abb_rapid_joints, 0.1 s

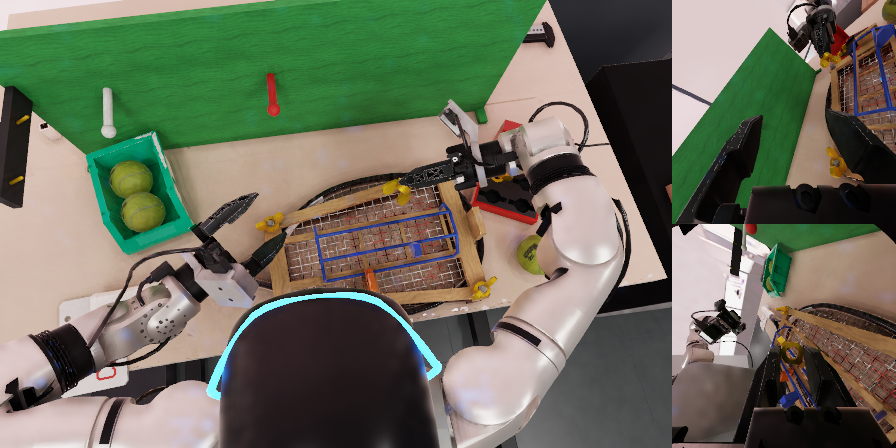R joints -78 -64 76 42 78 58 85, 294 -137 136, 1 92 -39, 37 -36 -86, 24. L joints -77 101 -105 -43 -15 -19 28, 237 65 190, 61 -79 -5, -52 -36 -77, 64. Camera 59 -4 692, 31 -4 -95, -11 -99 0
T_ROB_R: MoveAbsJ [-77.9,-64.4,75.8,42.1,78.4,58.0,84.9], vmax, fine, tool0;
T_ROB_R: g_MoveTo 23.8;
T_ROB_L: MoveAbsJ [-76.8,100.6,-104.9,-43.2,-15.3,-18.8,28.0], vmax, fine, tool0;
T_ROB_L: g_MoveTo 63.7;

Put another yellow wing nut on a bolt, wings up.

T_ROB_R: MoveAbsJ [-78.5,-57.3,72.7,44.9,83.6,61.5,84.5], vmax, fine, tool0;
T_ROB_R: g_MoveTo 0.0;
T_ROB_L: g_MoveTo 63.8;
